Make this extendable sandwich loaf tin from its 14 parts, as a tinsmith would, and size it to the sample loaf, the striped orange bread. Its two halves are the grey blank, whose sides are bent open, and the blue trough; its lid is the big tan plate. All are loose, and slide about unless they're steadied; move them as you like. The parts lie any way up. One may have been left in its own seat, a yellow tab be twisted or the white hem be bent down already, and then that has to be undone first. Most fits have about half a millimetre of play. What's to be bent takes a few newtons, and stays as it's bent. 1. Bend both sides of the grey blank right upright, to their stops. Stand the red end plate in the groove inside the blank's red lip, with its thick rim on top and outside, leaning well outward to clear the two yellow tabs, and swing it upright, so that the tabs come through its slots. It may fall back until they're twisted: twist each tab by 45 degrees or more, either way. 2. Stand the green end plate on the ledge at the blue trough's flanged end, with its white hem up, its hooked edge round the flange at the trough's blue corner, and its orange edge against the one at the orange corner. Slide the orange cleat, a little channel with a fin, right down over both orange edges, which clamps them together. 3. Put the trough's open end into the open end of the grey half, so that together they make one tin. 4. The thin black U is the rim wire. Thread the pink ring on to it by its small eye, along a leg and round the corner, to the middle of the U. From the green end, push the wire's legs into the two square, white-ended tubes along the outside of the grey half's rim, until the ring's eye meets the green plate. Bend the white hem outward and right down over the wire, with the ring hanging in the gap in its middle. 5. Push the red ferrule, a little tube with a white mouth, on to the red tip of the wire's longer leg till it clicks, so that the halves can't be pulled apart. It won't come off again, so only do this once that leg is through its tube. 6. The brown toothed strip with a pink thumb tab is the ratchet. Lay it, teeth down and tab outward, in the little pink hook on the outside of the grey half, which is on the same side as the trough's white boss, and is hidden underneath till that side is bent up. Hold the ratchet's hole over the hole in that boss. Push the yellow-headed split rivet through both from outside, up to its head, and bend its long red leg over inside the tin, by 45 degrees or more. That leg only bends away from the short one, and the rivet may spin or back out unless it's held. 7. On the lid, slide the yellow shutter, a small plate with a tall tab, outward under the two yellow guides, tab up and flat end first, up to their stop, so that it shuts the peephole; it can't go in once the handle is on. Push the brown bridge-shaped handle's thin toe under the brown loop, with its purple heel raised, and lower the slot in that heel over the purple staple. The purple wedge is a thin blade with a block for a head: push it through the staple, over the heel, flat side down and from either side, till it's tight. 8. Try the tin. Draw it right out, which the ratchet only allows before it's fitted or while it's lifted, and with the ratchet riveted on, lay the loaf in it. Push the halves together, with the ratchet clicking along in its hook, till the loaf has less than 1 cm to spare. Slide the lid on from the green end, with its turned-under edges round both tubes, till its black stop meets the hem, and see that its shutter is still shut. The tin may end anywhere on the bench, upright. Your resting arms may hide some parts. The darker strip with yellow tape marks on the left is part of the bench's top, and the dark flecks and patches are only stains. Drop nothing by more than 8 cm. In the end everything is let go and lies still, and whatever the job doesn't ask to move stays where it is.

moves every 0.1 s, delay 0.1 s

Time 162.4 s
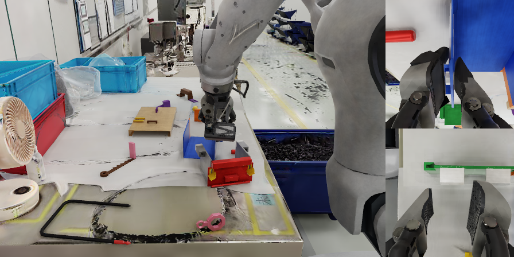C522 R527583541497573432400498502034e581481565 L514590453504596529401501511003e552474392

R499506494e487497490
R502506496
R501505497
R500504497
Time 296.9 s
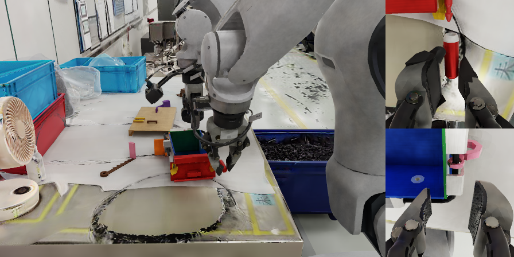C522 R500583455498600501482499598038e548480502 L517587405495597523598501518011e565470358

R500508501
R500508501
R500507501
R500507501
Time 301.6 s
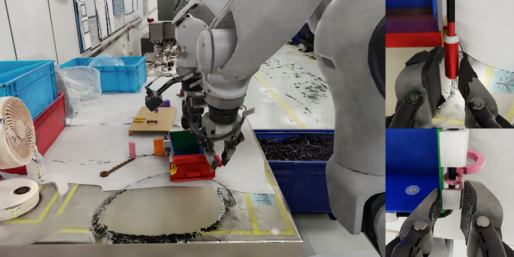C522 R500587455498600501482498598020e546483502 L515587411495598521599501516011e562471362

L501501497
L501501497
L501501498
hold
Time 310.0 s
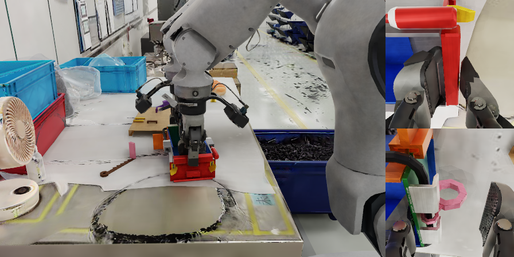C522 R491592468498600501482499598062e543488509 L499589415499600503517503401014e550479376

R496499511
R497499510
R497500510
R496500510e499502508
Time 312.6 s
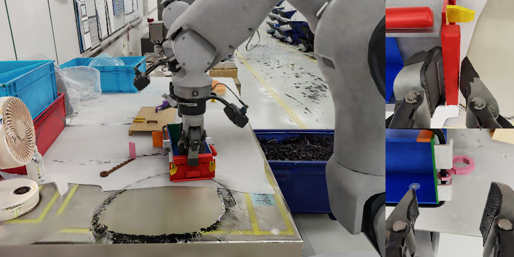C522 R491577470499600501481498598063e548480512 L499589415499600503517503401014e550479376

R494480519 L501500500500500500511
R495480520 L500499501
R496478523
R494481520
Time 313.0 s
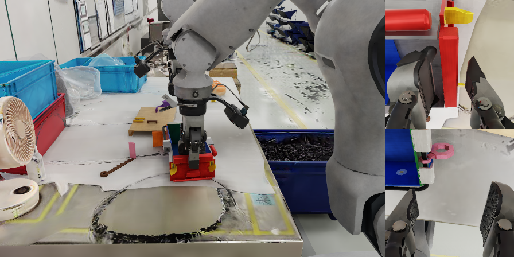C522 R490568478498600502481498598063e550476516 L499590415499600503517503401025e550479376

R495481519 L500495500
R495477523 L500490500
R495481519 L499492500e503493505
R496491509 L498482500e506489505
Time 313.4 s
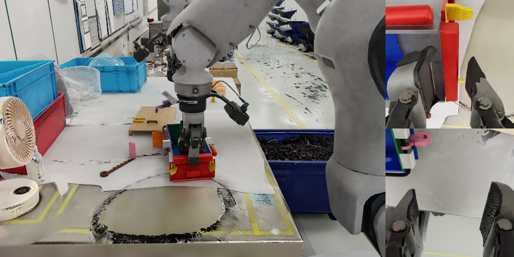C522 R488561486498600501482498598063e553474520 L499587415499600504517504401025e551477376

R499498502 L497470501500499500500
L495475501
L486481508503495502500
L479483514505491502500
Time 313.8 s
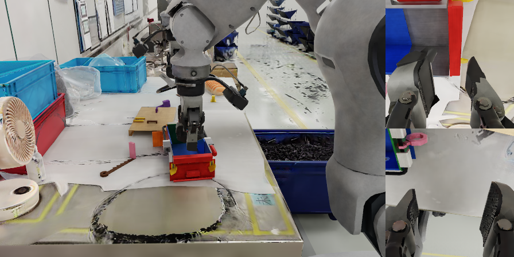C522 R488560486498600501482498598063e554473521 L497578416499600505520505402025e553474377

L476482516506491503500
L477489517507493506500
L476493518507493510500
L474497519507491509500
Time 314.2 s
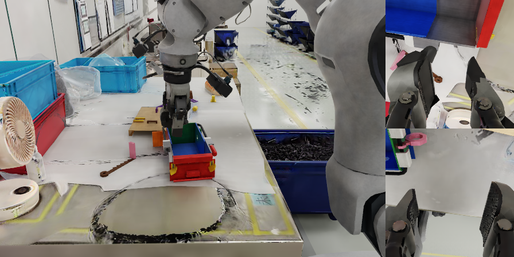C522 R488560486498600501482498598063e554473521 L487573423488598514530517406025e552475377

L473499521507491508500
L477500516505493506500e494505510
L478503517502493501500e489508523
L473506517500491498500
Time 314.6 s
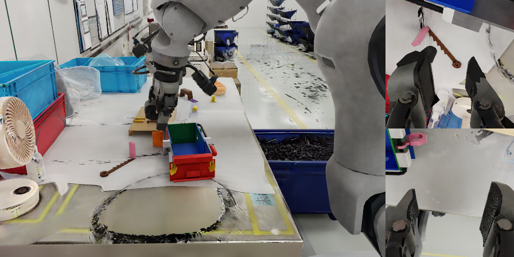C522 R488560486498600501482498598063e554473521 L477573431479596519540526412025e549479380

L473507519500491497500
L483506514500495497500
L487507511500496500500
L488510508500495501500e495508519
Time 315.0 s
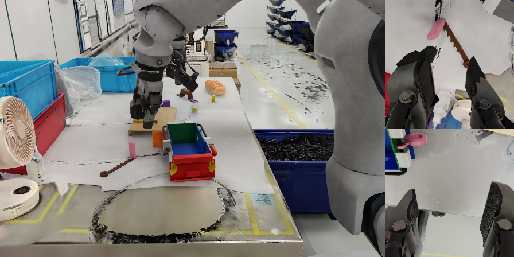C522 R488560486498600501482498598063e554473521 L469575437480597517549524416025e545485390

L490511509500495501500e496507520
L491508505498496501500
Re502498495 L493506503499497500500
Re502497494 L494505504500497500500
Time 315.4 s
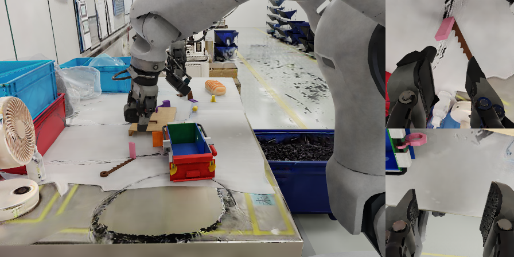C522 R488560487498600501482499598063e554473521 L466578440478596515553525419025e544488396

L495505503
L496505503500498501500e500502513
L497505503e501500513
L496503501498498501500
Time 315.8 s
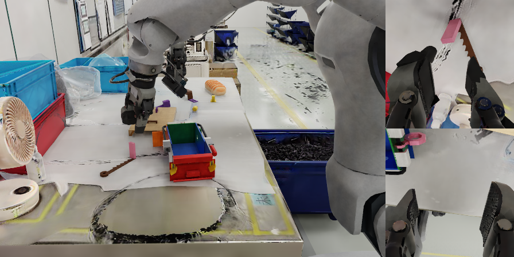C522 R488560487498600501482498598063e554473520 L464580441477596515555525421025e543490398

L495502502
L498502502505478497500
L500502500510457494500
L501501501512450493500
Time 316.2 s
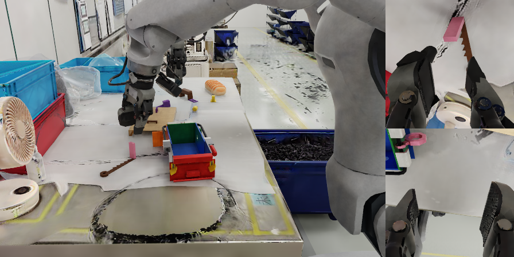C522 R488560486498600501482498598063e554472519 L463580442476596513577527442025e543492400

L502501500513447492500
L503501499514441490500
L504501497514435489500
L506501497515430487500
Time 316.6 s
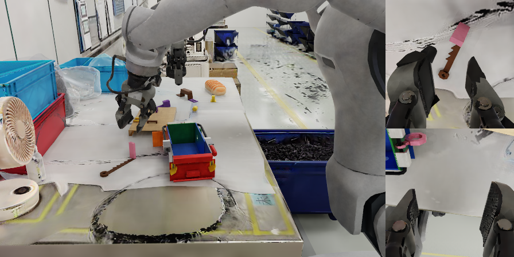C522 R488560486498600501482498598063e554472519 L462580443474595514596527498025e542493398

L509502497516428486500e496508487
L512503498517430485500e495510483
L511503502517439487500
L506502504509470494500
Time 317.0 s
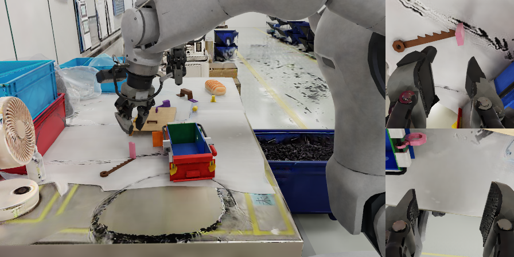C522 R488560486498600501482498598063e554472519 L463580442478597511557504582025e541495395

L503501502503494498500
hold
hold
hold
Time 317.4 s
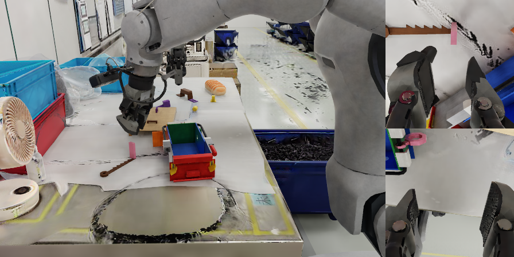C522 R488560486498600501482498598063e554472519 L464580443479597512553501585025e541496395

hold
L498512502
L496521503
L497525504499501500500
L497517503
L497513502
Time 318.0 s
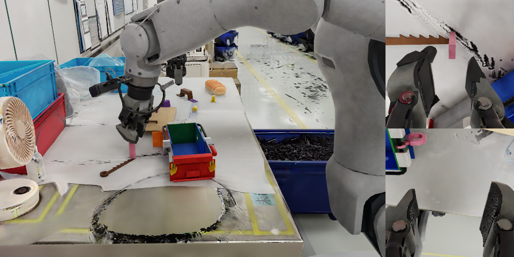C522 R488560486498600501482498598063e554472519 L463588444479597512553501585025e539501396

L497511501
L498511501
L498509501
L498508501
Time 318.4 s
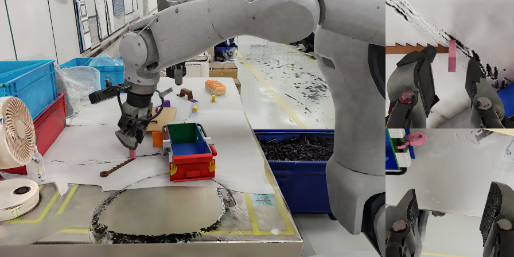C522 R488560486498600501482498598063e554472519 L462592445479597512553501585025e539504398

L499506501
L499506501
L499506501
L499506501
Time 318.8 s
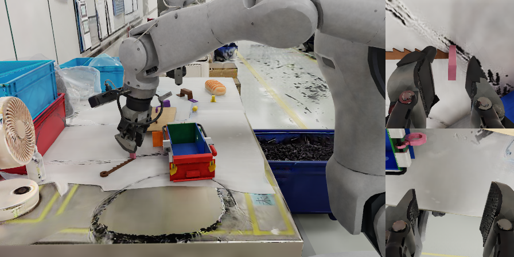C522 R488560486498600501482498598063e554472519 L461594445479597512553501585025e539506399

L499504501500500501474
L499502501500500501474
L500501500500501500486
L500500499499500500494
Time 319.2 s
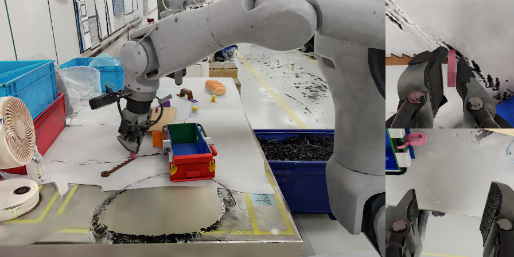C522 R488560486498600501482498598063e554472519 L461595446478597513554501584007e539507399

L500500499499500500494
L500500499500500500494
hold
hold
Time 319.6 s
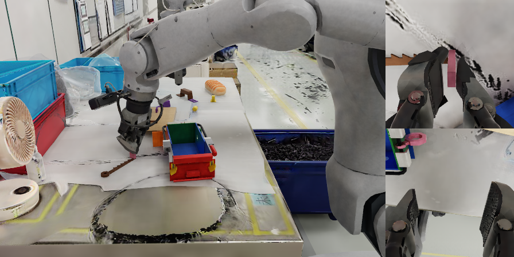C522 R488560486498600501482498598063e554472519 L461595445478597512553501585007e539506398

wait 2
L500486499
L501473498
L503475485500503501494
L507486471500507501494
L507495471500505500494
